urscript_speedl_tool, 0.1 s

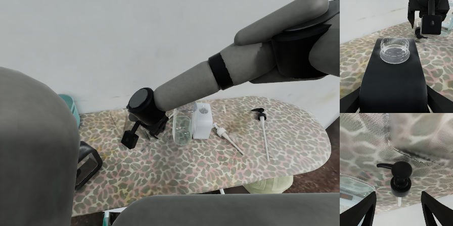R -48 454 380, 24 91 34, -79 -2 61, 57. L -265 420 203, 51 23 83, 85 2 -52, 50. Base. Camera 509, 0 72 70, 100 0 0

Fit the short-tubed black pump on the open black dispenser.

speedl(in_tool([0.013, -0.005, 0.063, 0.00, 0.00, 0.00]), a=5) # right
rq_move(95) # right
speedl(in_tool([0.000, 0.000, 0.000, 0.00, 0.00, 0.00]), a=5) # left
rq_move(141) # left
set_base([0.000, 0.000, 0.00])
